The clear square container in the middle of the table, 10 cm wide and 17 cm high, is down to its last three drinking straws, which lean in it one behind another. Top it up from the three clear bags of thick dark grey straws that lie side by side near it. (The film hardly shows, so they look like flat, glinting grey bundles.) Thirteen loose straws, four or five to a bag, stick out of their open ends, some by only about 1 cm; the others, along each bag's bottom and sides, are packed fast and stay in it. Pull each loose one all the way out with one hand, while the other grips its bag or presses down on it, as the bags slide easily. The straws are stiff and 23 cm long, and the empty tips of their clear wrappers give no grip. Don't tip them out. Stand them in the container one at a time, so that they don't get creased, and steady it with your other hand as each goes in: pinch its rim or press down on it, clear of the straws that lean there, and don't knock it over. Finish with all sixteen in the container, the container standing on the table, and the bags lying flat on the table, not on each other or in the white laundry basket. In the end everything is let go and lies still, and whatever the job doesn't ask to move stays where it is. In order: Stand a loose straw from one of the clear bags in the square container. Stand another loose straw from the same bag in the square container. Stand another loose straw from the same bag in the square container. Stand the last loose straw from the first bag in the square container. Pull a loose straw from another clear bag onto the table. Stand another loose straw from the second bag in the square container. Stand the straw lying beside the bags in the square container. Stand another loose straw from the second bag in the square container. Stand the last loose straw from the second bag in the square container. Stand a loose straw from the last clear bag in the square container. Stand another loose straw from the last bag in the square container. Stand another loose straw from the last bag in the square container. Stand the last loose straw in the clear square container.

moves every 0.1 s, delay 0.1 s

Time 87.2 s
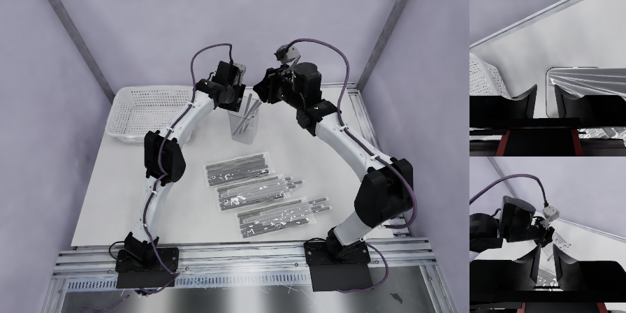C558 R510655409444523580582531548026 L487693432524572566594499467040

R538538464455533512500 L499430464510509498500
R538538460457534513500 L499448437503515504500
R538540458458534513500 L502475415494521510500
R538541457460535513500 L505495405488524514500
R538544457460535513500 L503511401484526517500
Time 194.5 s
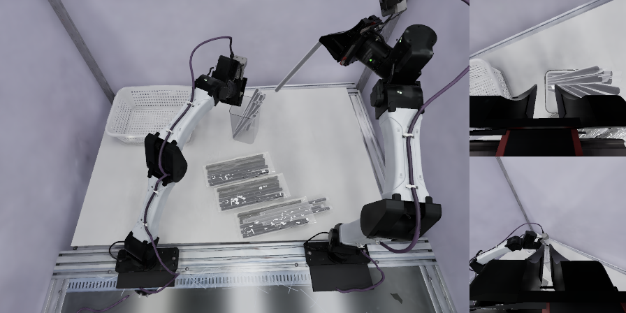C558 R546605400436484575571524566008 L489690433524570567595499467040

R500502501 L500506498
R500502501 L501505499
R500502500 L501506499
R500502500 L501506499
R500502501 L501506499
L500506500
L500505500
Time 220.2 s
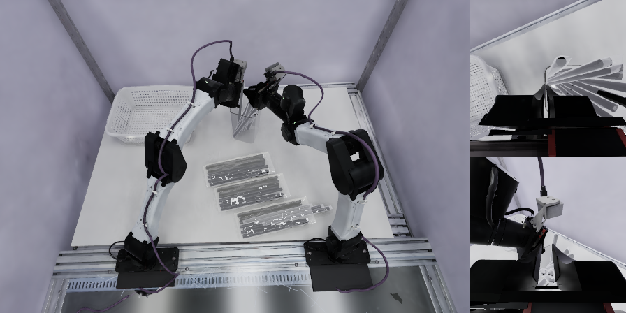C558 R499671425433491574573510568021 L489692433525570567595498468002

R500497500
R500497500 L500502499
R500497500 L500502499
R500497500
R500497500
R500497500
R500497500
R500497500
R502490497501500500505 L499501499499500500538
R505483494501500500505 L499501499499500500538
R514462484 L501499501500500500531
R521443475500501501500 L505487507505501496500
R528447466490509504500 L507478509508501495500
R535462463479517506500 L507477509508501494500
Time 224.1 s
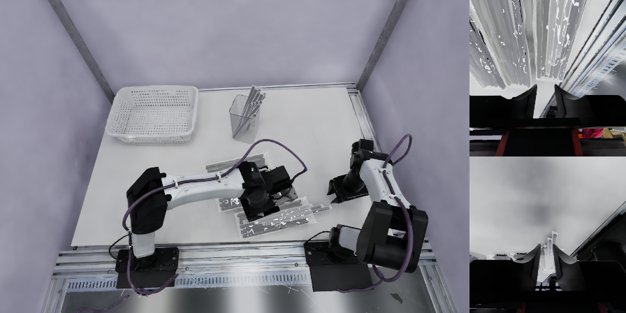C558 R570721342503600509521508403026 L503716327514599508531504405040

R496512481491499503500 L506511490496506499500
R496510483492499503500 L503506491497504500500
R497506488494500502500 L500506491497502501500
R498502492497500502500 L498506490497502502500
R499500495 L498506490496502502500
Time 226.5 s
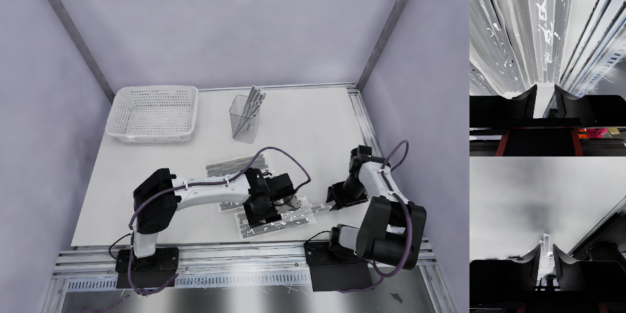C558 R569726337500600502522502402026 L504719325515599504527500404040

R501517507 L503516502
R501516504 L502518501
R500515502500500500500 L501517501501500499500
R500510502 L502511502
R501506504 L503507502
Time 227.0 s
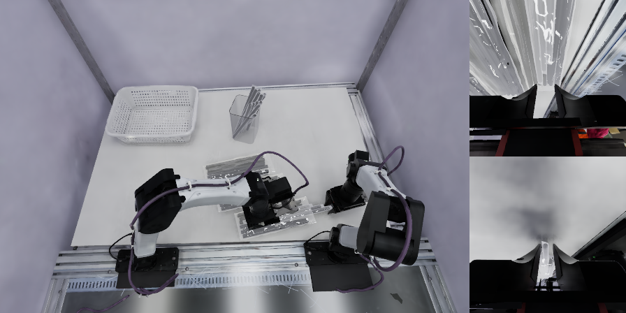C558 R568731336500600501522501402026 L503724324513599503527500404040

R501503505 L504505502
R501502504 L504505502
R501502503 L504505502
R500502503 L504505502
R500502503 L504504502
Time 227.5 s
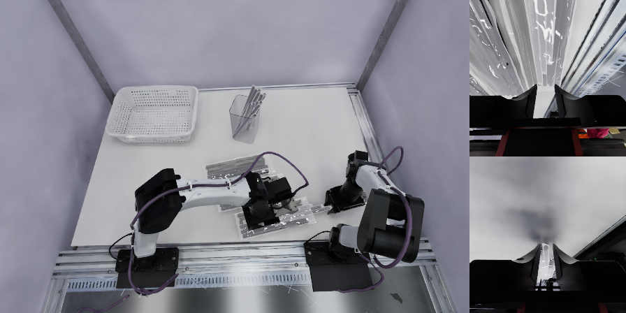C558 R569732337500600501522501402026 L503724324513599503527500404040

R500501502 L504504502
L504504502
L504504502
L504504502
L504504502
L504504502
R500500500500501500474 L504504502
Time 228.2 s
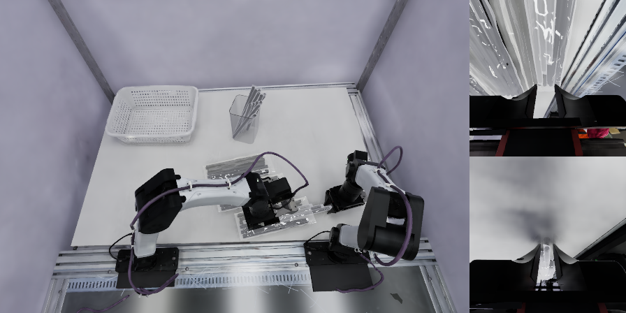C558 R569732337500600501522501403026 L503724324513599503527500404040

R500500500500501500474 L504504502
R500500500500501500484 L504504502
R500500500500500500493 L504504502
R500500500500500500493 L504504502
R500500500500500500493 L504504502
L504504502
L504504502
R507494501501500500493 L504504502
R513489503502500500493 L504504502
R528485508514499500493 L504504502
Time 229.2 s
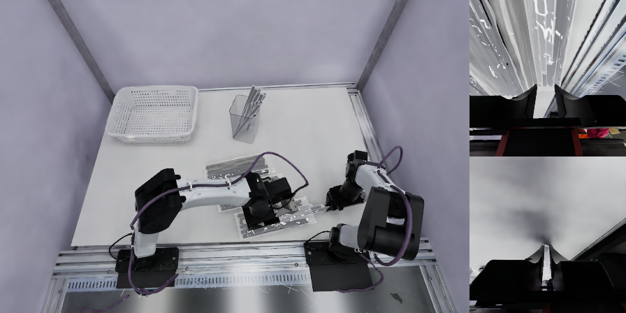C558 R569732337500600501521501402008 L503724324513599503527500404040

R543481513526498500493 L504504502
R557471519538494495492 L504504502
R562465521542489490492 L504504502
R556452521542482483492 L504504502
R550440522541479478492 L504504502
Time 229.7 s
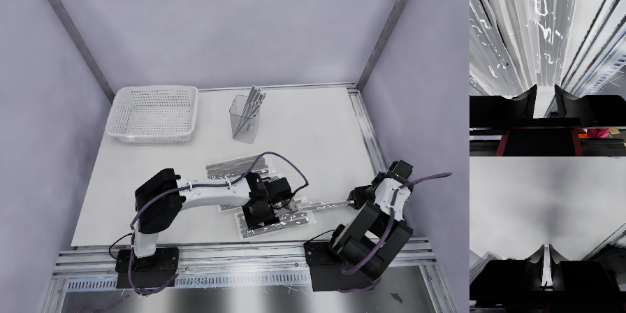C558 R590723340506593536513535407008 L503724324513599503527500404040

R537423523541476472492 L504504502
R530408525542476468492 L504504502
R508402523542473470492 L501502502
R489402519541471475492 L499500501
R472404516539468479492 L499493504502498497500
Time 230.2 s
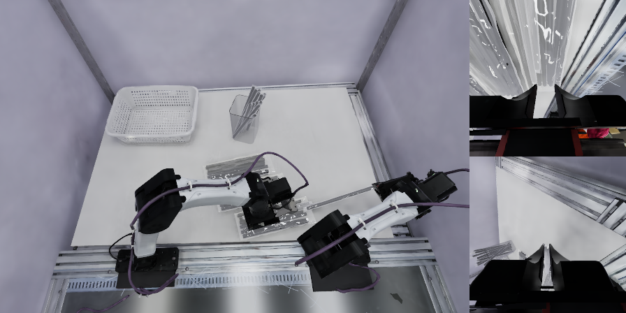C558 R600695346519561576545564437008 L503724324514599504527500404040

R463405514539467481492 L499486507504495496500
R458404515539467481492 L498464517507488492500
R455404516540468482492 L497443526511481487500
R453405522539469482492 L497417538515474482500
R452406526538471482492 L495399547518469478500
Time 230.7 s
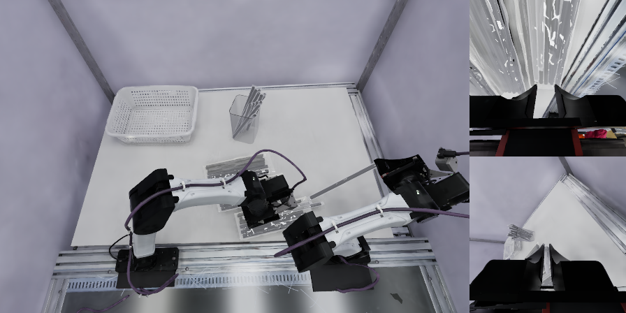C558 R587662352497517599571569490008 L503712330523596514539504408040

R451409534535473483493 L492395558520466478500
R452414539532476486493 L489399565520465478500
R455417549530481488492 L481413574518466480500
R459419554529487489492 L476424581517467482500
R470422557528495490492 L473438589516471484500
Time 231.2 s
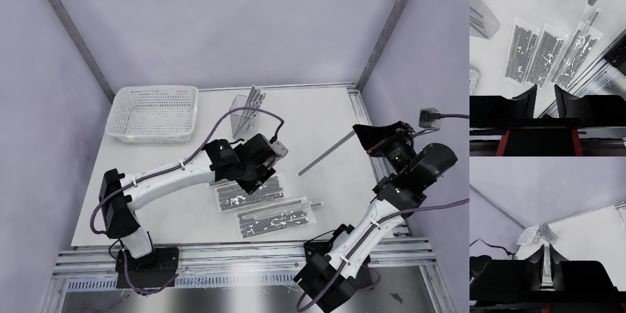C558 R565641366460491591572558537009 L501684352534584542569507428040

R476421558529500490492 L473445593516474484500
R476422557530501490492 L475455597516478484500
R474424556531500490492 L479462601516481485500
R474426553530500490492 L482468603516484486500
R473425548531499490492 L485468602516486486500
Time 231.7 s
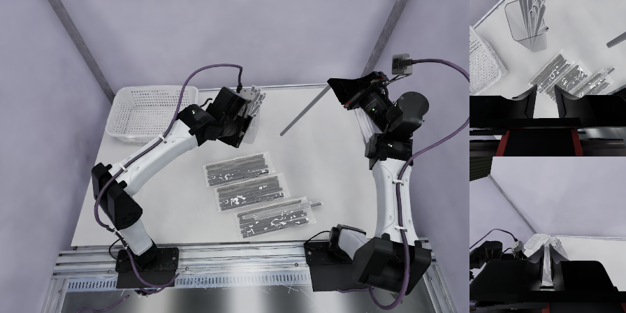C558 R551623391448476582568546557009 L488673388528573563589505455040

R481434534528501491492 L492474601515489486500
R488446522524502493492 L498479601514491487500
R497461507519503494492 L509494590511495490500
R502468499516504496492 L516508578507498493500
R504473496513504497492 L517509553505500496500
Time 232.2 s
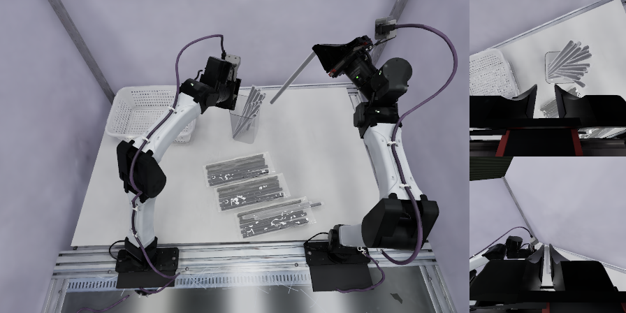C558 R543611402443467575568532566009 L485677424525564573595500468040

R504476496512504497492 L513501537505501496500
R504477497511504497492 L506488518505501497500
R505477496510504497492 L501477510505500497500
R504480497509503498492 L499474506505500497500
R503488498506502499492 L498478505504500497500
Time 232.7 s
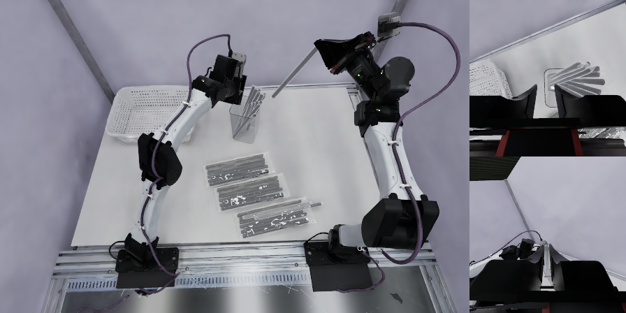C558 R544606401444462573570526567009 L490681432526563573595498467040

R501496500 L497485503503500498500
L497487503503500499500
R500502501 L497491504502500499500
R500503501 L497495503501500499500
R500503501 L497507503498499500500
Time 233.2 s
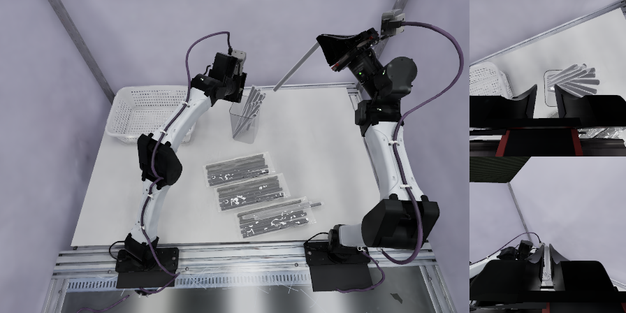C558 R544604400444459573571523567009 L490679432527562574594498467040

R500503501 L497521502494499502500
R500503501 L498531501492499503500
R500503501 L498536500490500504500
R500503501 L497532499491500503500
R500503501 L497522499493499502500
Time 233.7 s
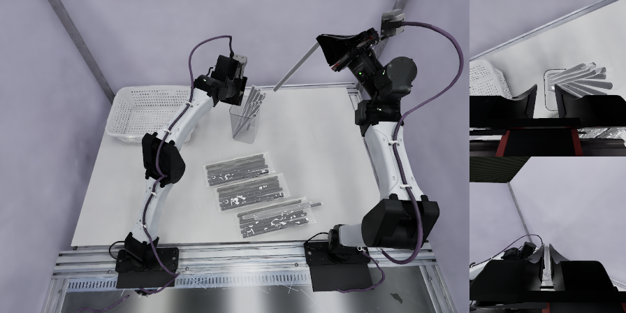C558 R544605401444460573571523567009 L490690433525570567594499466040

R500502501 L497510499497499501500
R499502500 L498502500
R499502500 L498498501
L498498501
L498498501
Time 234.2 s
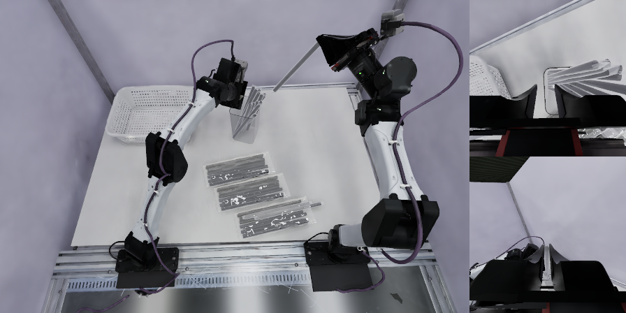C558 R544605401444460573571523567008 L489692432524571566594499466040

L498498501
L498498501
L498498501
L498498501
L499499500
hold
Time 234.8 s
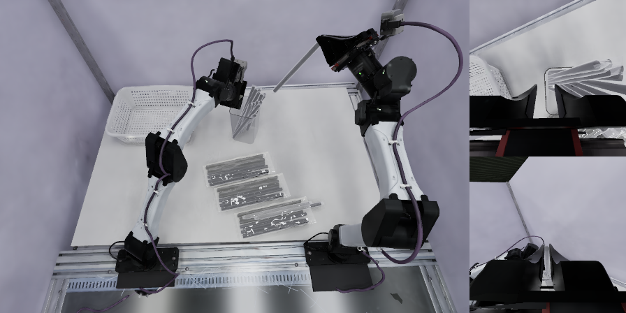C558 R544605401444460573571524567008 L489692433524571566594499467040

hold
L501497500
L501495500
L501495500
L501495500
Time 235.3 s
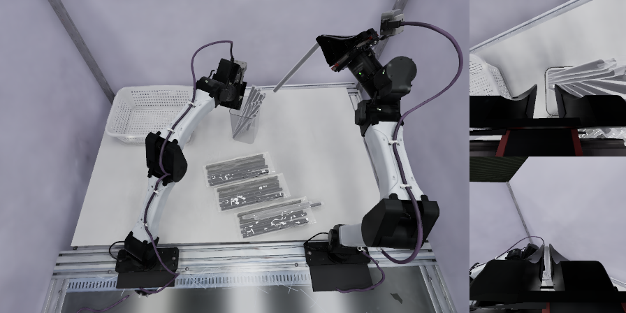C558 R544605401444460573571524567008 L489693433523572566594499467040

L501495500
L501493500
L501493500
R496502507500502499492 L501494500501500499460
R493503514500504498492 L502493499501500499460
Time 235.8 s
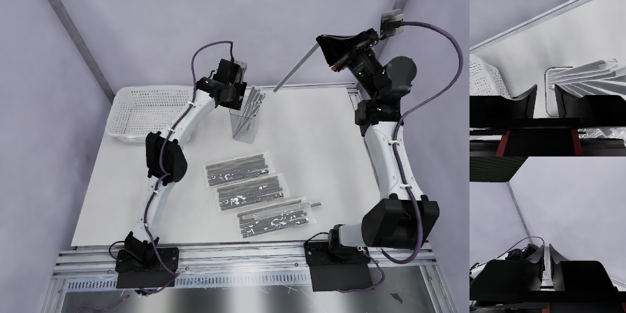C558 R544605401445460573571524567008 L489694433523572565595499467026

R478504526499505497492 L502494499501500499475
R464505537499505496492 L501494499
R453503543501504495492 L501494500
R451503544502504494493 L501494500
R455510540503504493493 L501498499
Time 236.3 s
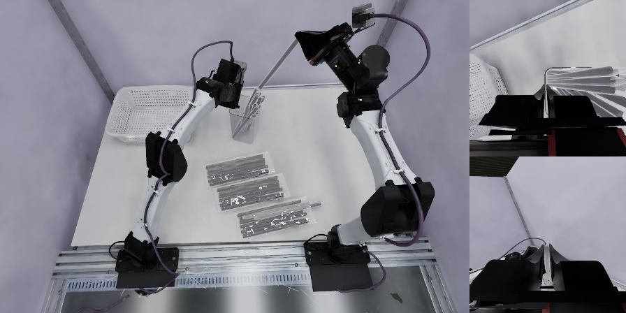C558 R528608412442464573570524567008 L489694432524572565595498467002

R458515534505503493493 L501502499
R467529523505502493493
R474538515506502493493
R481545509506502493493
R482552508505502493493
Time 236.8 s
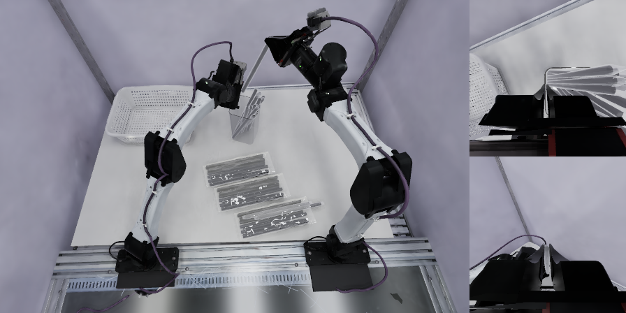C558 R513623420439470573572519567008 L489694432524571566595498468002

R481556509505501493493 L500502501
R481558510505501493492 L500502501
R481558509505501493493 L500502501
R481556508505501493492 L501502501
R480554507505500493493 L500501501
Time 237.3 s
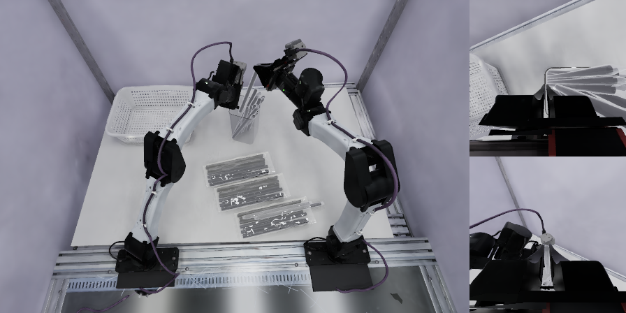C558 R505649423436479574573516567008 L489694432524571566595498468002

R481554507504500493493
R485544506503500494492
R488536504502500496492
R494516502503500498493
R498504500505500499492
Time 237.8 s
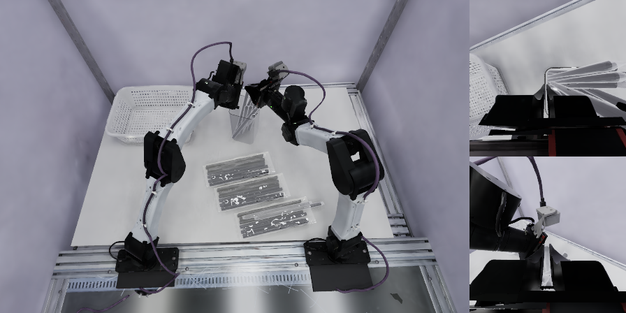C558 R499669425434486574573513567008 L489694432524571566595498468002

R499498500505500499493
R499497499505500499492
R499499500504500499492
R500499500504500499492
R499499500503500499492
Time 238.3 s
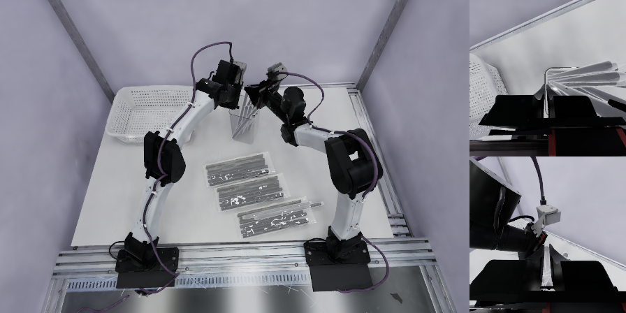C558 R499668425434485574573512567008 L489694432524571566595498468002

R499501500
R499502500
R499502500
R500502500
hold
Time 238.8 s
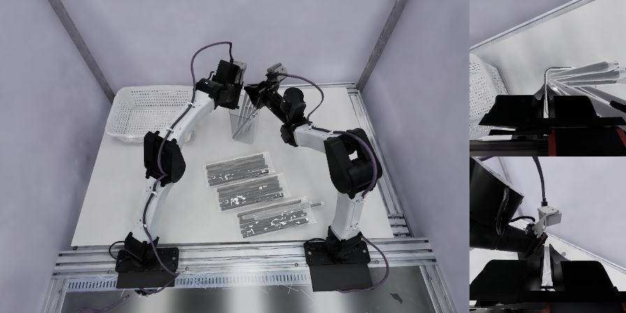C558 R499668425434484573573510568008 L489694432524571566595498468002

hold
hold
hold
hold
L501502500
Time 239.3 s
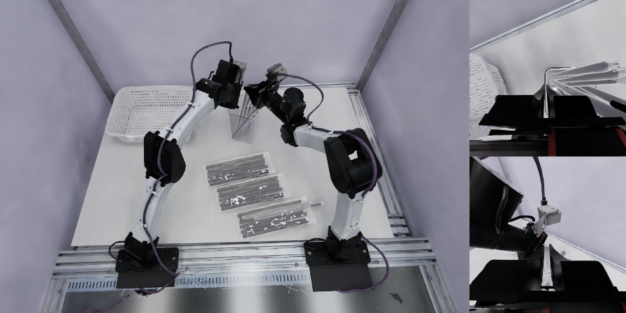C558 R499668425434484573573510568008 L488693432523571567595499468002

L501502500
L501502499
L502502499
L501502499
L501502499
R500501500500500500514 L501502499
R500501500500500500514 L501502499
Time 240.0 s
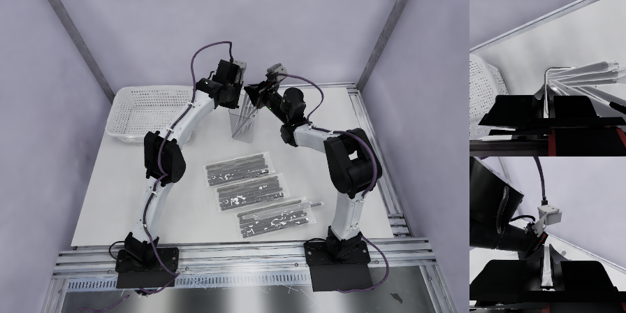C558 R499668425434484573573510568014 L488693433523571567595499468002

R500501500500500500513
hold
hold
hold
L500502499
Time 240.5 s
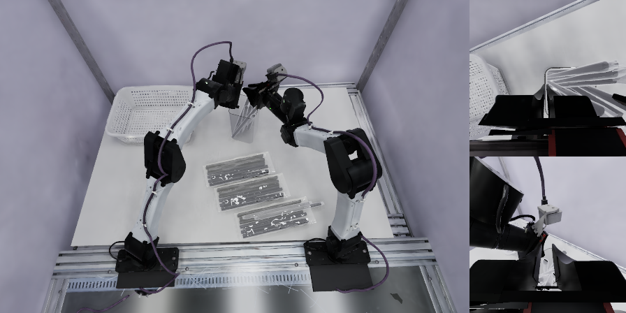C558 R499668425434484573573510568021 L489693433524571567595499468002

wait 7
R505496494500500501505 L500501499499500500538
R510492488500500501505 L500501499499500500538
R516469481 L500501500499500500531
R519440475
R525430468493506505500
R532437463482514508500 L500503498
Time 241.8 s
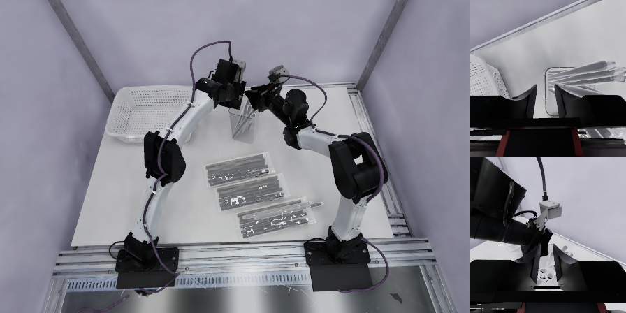C558 R504658417436485575574512566026 L489693433525570567595498468040

R533467464470521510500 L499496498501500501500
R532497468460525511500 L499488498503500500500
R531522469454527512500 L500464496508500498500
R534534467452529512500 L501441493513501496500
R542541458452531513500 L504438466510506499500
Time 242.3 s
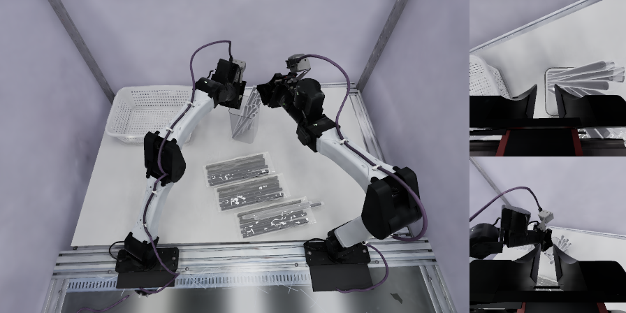C558 R514657405459515590585542532026 L489691432525570567594498467040

R547541450454532513500 L508437441508510501500
R551544442456532514500 L510448420503514505500
R552547438457533513500 L512462412500516507500
R553551435457533513500 L509479410496516510500
R553558432456533513500 L503496409492516513500
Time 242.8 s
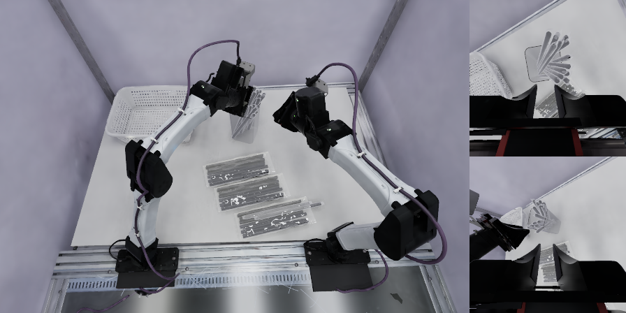C558 R526671388481552583581556483026 L496676406535570562587500451040

R556563430455533512500 L500502408490515515500
R554565427454532512500 L498502407490515516500
R549565425454531513500 L496499406490515515500
R545563424455530514500 L494498405490515515500
R540565425457528514500 L491506407490515516500
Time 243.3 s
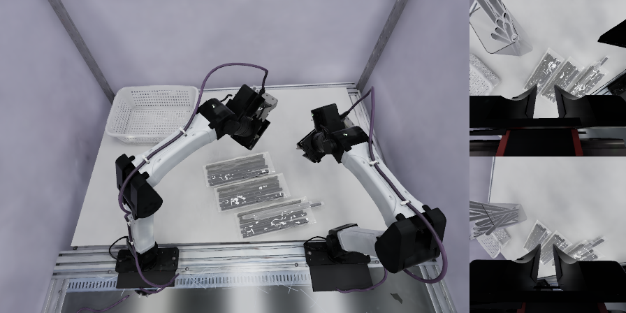C558 R547694367499587550557542429026 L503677371536583543573504431040

R536565427459527514500 L490515409489515517500
R529562434463524513500 L489534417489517518500
R524559441466521512500 L488548425489519518500
R514546456474515510500 L488563439489520517500
R508532468482510508500 L491569450489521514500
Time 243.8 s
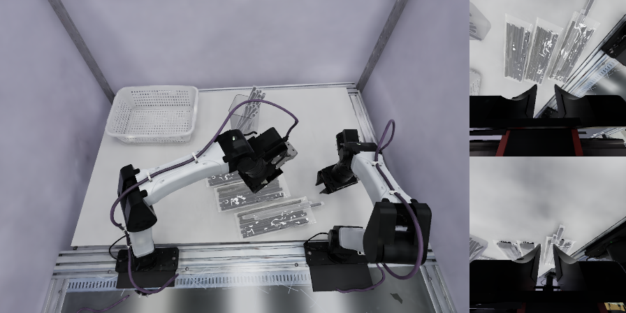C558 R562721344496600504524505403026 L504695336522595520550506413040

R502513483492504505500 L497568462491521510500
R500503491496502503500 L503569469491521508500
R498499492497501502500 L505558478493518506500
R498498491496501502500 L504545483495515504500
R498498490495501502500 L502524490497510501500
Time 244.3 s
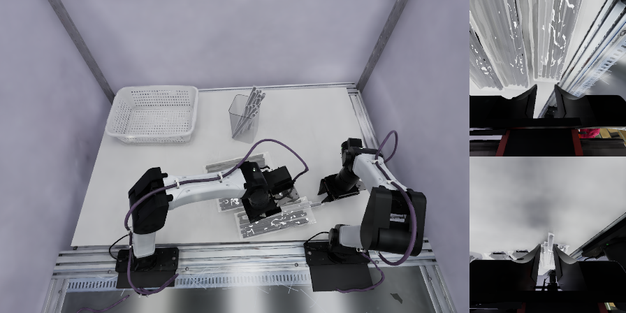C558 R562724344494600504522505403026 L504716326514599506532501405040

R498498489495501502500 L500511494499506500500
R498499489495501502500 L498506496499504500500
R498499491496500502500 L495506496499503501500
R499499493497500501500 L494506495499503502500
R499499496 L493506496499503502500
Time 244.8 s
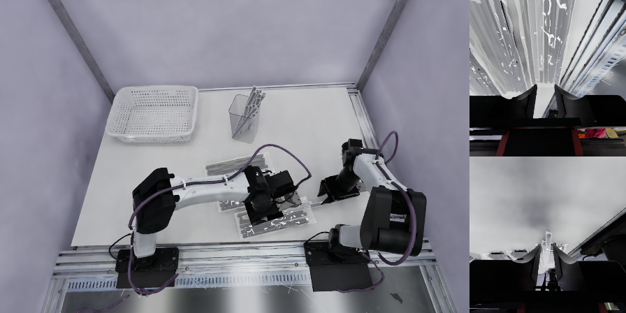C558 R562723342493600500522502402026 L506717326517598505529500404040

L493505496499502503500
L495503497
L498500498
R501500502 L498500499
R500500502 L498500499
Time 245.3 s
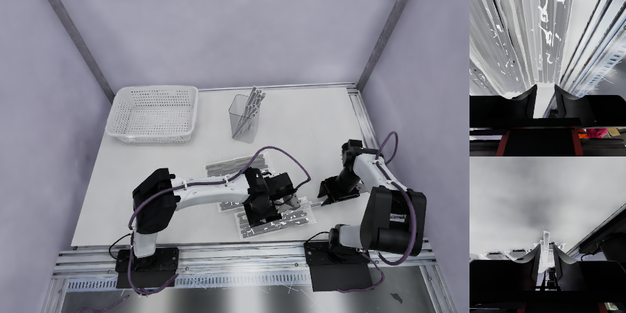C558 R562723341492600499522501402026 L504718325515599504527500404040

L497500499
L498500500
L498500499
L498500499
L498500500
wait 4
R501504504502500500500 L502503501501500499500
R501508506 L503506501
R501513506503500500500 L503509501
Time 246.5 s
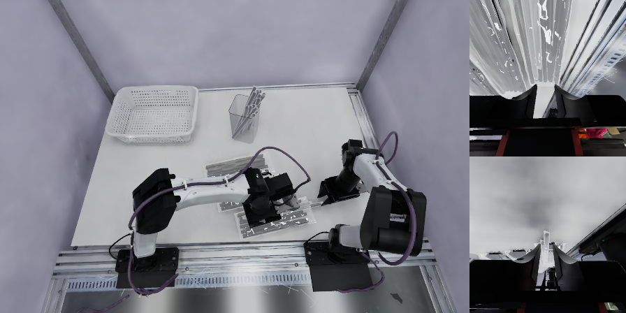C558 R562724342493600500522502402026 L503719325514599504527500404040

R501517504 L505511502
R500519501 L506513502501500497500
R500518501 L506515502501500497500
R500517499500500500500 L505514502
R499516497 L505513502501500498500
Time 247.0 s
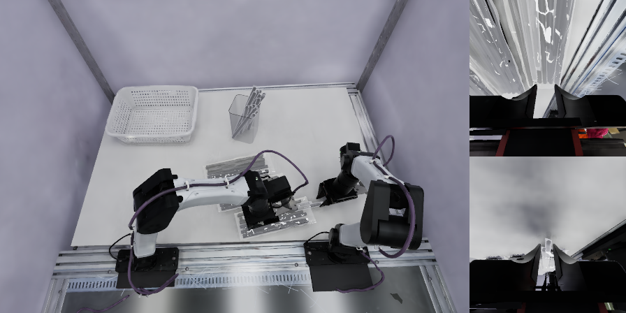C558 R562729342493600500522502402026 L502723324513599504527500404040

R499511498 L506509502
R500507498 L506506502
R500504500 L506505502
R500503499 L506505503
R500503498 L506505503
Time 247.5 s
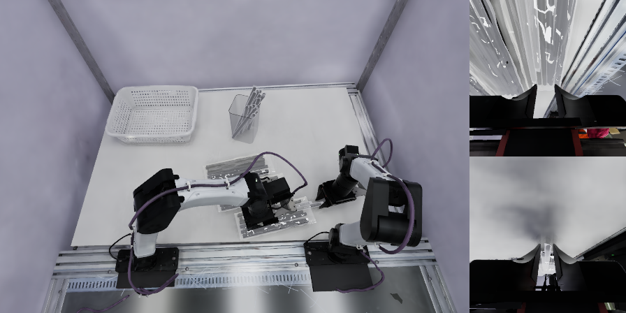C558 R562731342493600501522502402026 L502724324513599504527500404040

R500503497 L506505502
R499502498 L506505502
R500501499 L505505502
L505504502
L504504502
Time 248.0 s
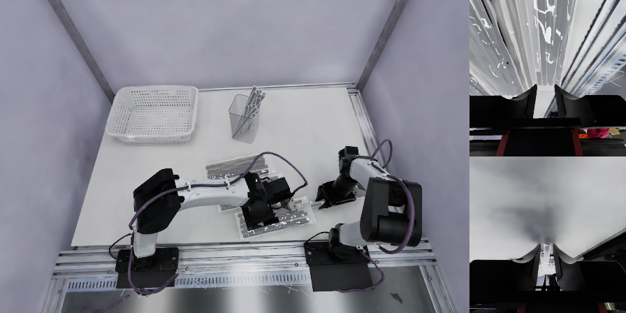C558 R562732341493600500522502402026 L503724324514599504527500404040

L504504502
L504504502
L503504502
L503504501
L503504502
L503504502
L503504502
L503504502
L503504501
L503504501
R500500500499500500474 L503504501
R500500500499500500474 L503504502
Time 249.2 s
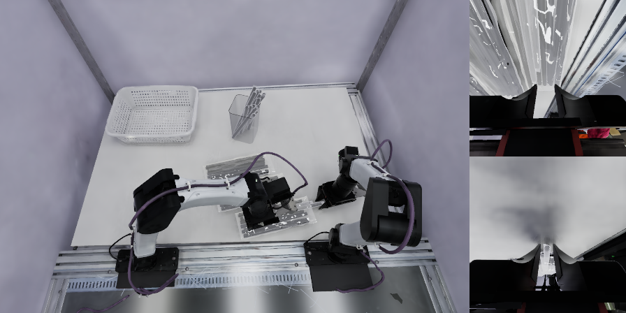C558 R562732341493600500522502402012 L503724324514599504527500404040

R500500500499500500484 L503504502
R500500500499500500493 L503504502
R500500500499500500493 L503504501
R500500501500500500493 L503504501
R500499501 L503504502
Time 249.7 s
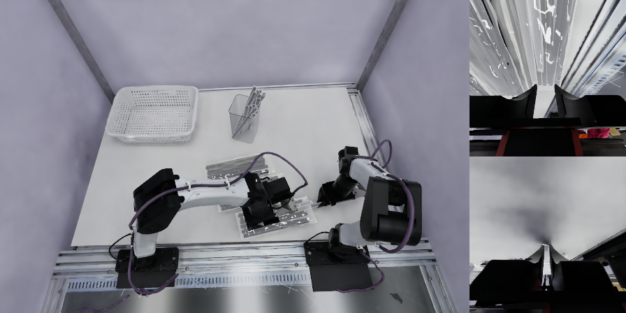C558 R562732341492600499522501402008 L503724324515599504527500404040

L503504502
R507493503 L503504501
R514488504 L503504501
R539484510501500497493 L503504502
R559483515502499495493 L503504502
R575477517508497491493 L503504501
R580471516513494487493 L503504501
